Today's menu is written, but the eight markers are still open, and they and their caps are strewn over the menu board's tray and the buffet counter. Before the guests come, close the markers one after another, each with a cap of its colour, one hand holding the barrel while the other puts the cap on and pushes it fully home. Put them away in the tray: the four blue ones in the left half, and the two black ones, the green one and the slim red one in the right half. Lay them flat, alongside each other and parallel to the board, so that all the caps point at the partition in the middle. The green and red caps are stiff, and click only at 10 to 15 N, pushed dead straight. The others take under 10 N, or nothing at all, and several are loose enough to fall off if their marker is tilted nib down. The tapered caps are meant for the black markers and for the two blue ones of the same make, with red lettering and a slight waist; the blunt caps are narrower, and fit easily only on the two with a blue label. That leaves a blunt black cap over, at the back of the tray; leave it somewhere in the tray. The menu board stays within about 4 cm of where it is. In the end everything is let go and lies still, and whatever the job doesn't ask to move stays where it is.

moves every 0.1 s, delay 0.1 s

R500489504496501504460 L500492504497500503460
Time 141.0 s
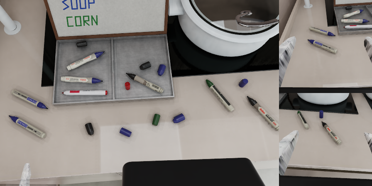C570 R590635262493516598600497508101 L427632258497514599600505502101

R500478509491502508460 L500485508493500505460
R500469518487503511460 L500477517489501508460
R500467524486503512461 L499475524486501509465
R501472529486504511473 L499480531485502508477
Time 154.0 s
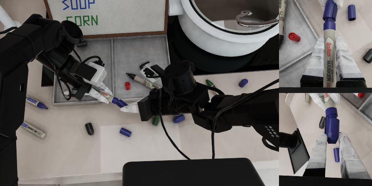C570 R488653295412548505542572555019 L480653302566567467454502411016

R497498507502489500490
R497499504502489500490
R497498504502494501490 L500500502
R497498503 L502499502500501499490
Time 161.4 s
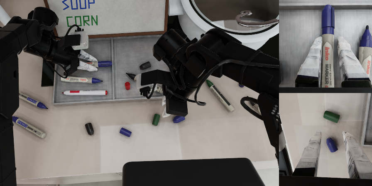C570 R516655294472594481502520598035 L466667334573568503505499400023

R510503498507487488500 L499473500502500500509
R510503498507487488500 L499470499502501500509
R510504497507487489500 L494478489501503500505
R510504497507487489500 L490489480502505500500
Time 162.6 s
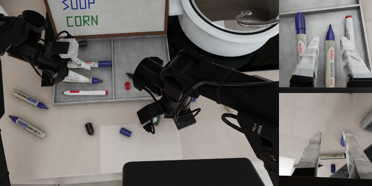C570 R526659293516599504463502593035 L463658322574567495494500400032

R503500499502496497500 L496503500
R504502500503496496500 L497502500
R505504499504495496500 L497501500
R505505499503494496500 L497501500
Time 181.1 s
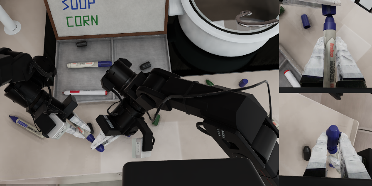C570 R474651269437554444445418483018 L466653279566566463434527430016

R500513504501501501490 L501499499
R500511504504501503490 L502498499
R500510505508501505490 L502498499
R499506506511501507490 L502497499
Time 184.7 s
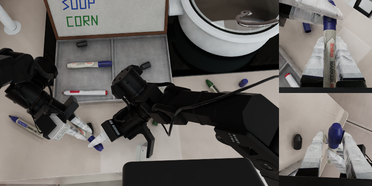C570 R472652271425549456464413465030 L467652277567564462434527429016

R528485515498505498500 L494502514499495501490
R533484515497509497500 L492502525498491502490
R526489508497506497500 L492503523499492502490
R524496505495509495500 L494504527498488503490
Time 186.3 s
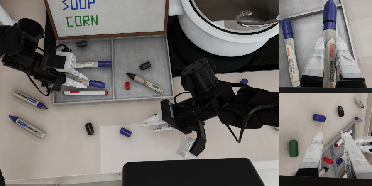C570 R505650281420558483440422518030 L462656315573568495488506401016

R529502504492517497500 L496513535497485501490
R529501504492517497500 L496521529498488501490
R529502503492517497500 L497527515498494501490
R529502503492517498500 L498529505
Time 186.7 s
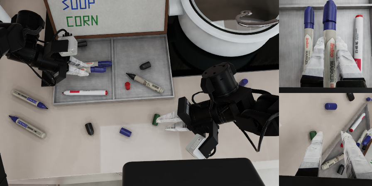C570 R517651283421561495444430544030 L462661327573568506506501400016

R518500502495510499500 L499521500
R516500502496508500500 L500515500
R517501502495510500500 L501511501
R518501502495511499500 L501510501
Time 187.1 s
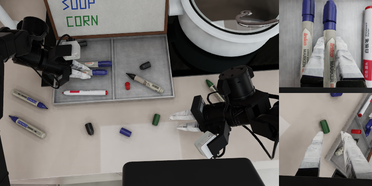C570 R523652284421562501449434556030 L462667327573568505507500400016

R511500501498507500500 L500507501
R505499500 L504505500
R502499500 L507503501
L509502501
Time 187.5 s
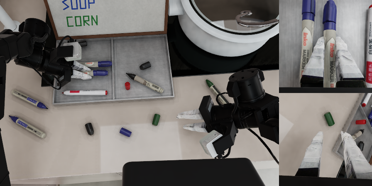C570 R527653285422562505454436561030 L462668327573568505508500400016

L507501501
L507501501
L507501501
L507501500
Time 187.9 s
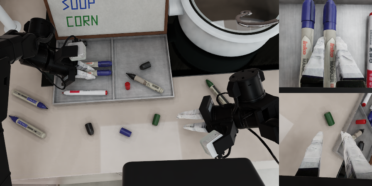C570 R527652285422562506454436561030 L465669327573568505507500400016

L505501500501500500514
L504501500501500500508
L503501500501501500506
hold
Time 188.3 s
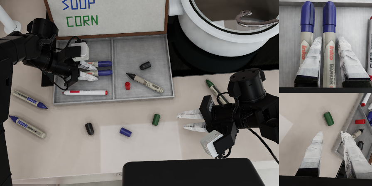C570 R527652285422562506454436561030 L466669327573569506508500400024

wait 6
R510501501497506502500 L500493500
R520502503493512504500 L500486500
R526503503492515505500 L500476501500500500511
R527503503492516505500 L500469502501500500511
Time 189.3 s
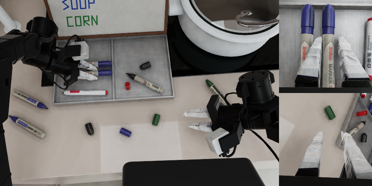C570 R532652286420560511464439570030 L467667327573569505508499400026

R528504502492516506500 L512472504502497501506
R528504503493516506500 L523478505501494502500
R528505503492516505500 L536486504501493502500
R528504503492516505500 L541493503501493502500
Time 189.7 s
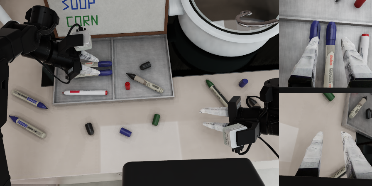C570 R542654288420555523486446583030 L471658329571570510515498401034

R528503503492516506500 L543496501501493502500
R528504503492517506500 L543496501501493503500
R517503501496510503500 L529496499501497501500
R516503501496509503500 L530496499501497501500
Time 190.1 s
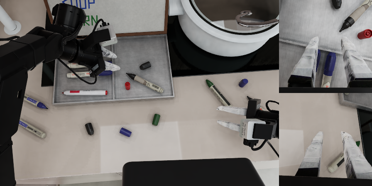C570 R554655291423553535510455589030 L487657331566573517526499404034

R521502503494513505500 L533497503500493502500
R528504503492517506500 L541498504500492502500
R528504503492516506500 L544501502500493502500
R528504503492516505500 L535508500500495502500
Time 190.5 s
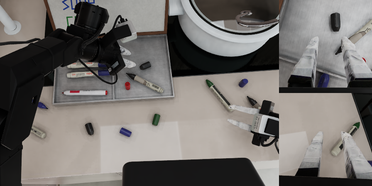C570 R563656292427551545530466589030 L498656334561575526540500408034

R528504504492517505500 L528513499499497501500
R527504503492517506500 L515512499
R527504503492516506500 L507507499
R527505503492516506500 L502503500
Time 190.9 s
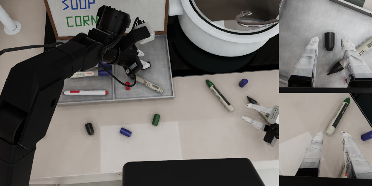C570 R572657294434551554550477583030 L504659334559576527542499409034

R527505503492516506500
R516504501495510504500
R514503501495508503500
R515504502494509504500
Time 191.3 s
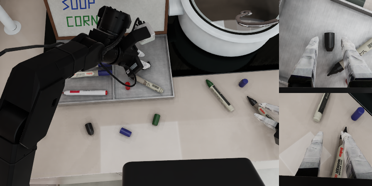C570 R581658295441553561566487574030 L505659334559576527542499409034

R517503502495510504500
R511502502497506502500
R508503502497504502500
R507505502497504502500
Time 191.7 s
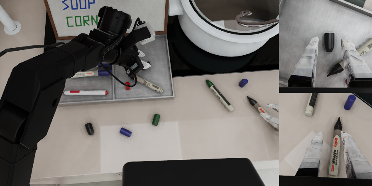C570 R586658296446554564574494567030 L505659334559576527542499409034

R508506502498504502500
R507506501498504502500
R506506500497504502500
R506505500497504502500
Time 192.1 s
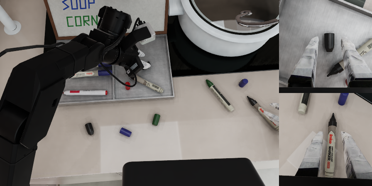C570 R589660297448555566578497563030 L505659334559576527542499409034

R505504500498503501500
R502503500
R500502499
R499502499
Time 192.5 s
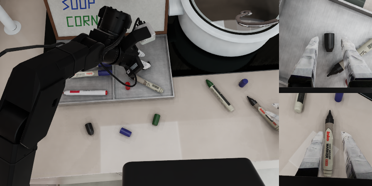C570 R590660297450555567580499560030 L505659334559576527542499409034

R499502499
R499502499
hold
hold
hold
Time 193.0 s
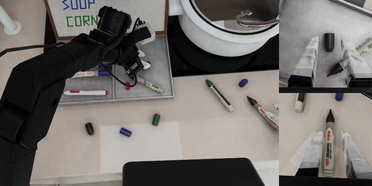C570 R590661297450555566580499560030 L505659334559576527542499409034

hold
R500509500 L500509500500500501500
R500518499 L501518499500499502500
R499523497 L500523498
R499521497 L500524496
R498517498 L499519498
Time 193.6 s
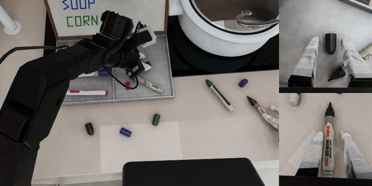C570 R591668297450555567580498560030 L505665334558576528543501410034

R498514499 L499516498
R498508499 L499510498
R499503499 L499506498
R500501499498500500470 L499502499499500500465
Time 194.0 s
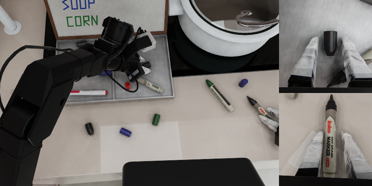C570 R591671297450555567580499560030 L505669334558577528543500410034

R500501499498500500470 L499501500500500500465
R501502500499501499483 L499501500500500500479
R501501500500501499484 L499501500500500500482
R500501499499500500484 L499501500499500500482
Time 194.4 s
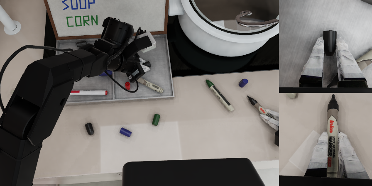C570 R590671297450555567580499560016 L505669334558577528543500410018

L499501499499500500482
R500489499 L500495500
R499476499 L500489500
R493460504502497499490 L500480500
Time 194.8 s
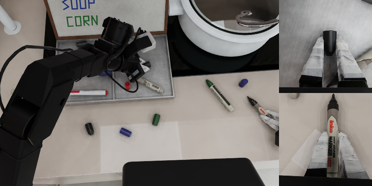C570 R589669295449558563580505560016 L505668334557577527543499410018

R488450512505493498490 L500472501
R476464515505487499490 L499469498
R468482517505484499490 L497471493502501499490
R471495512502486500490 L497477491
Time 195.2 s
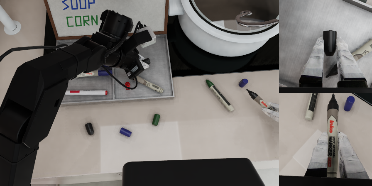C570 R582656299442557559571501570016 L504660333557577527543500410018

R470496512501486500490 L496483484501502500490
R467494514502485500490 L494488477501504500490
R469494513502486501490 L495490478501504499490
R469494512502486501490 L495486479501503499490
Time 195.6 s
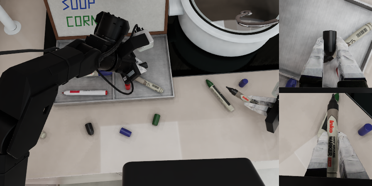C570 R571656302433557548559501581016 L502658327557578525541499409018

R466493513502485500490 L495484477501503499490
R469493513502486500490 L496485478501503499490
R468492513502486501490 L496488478502503499490
R466492513502485501490 L496491478502503499490
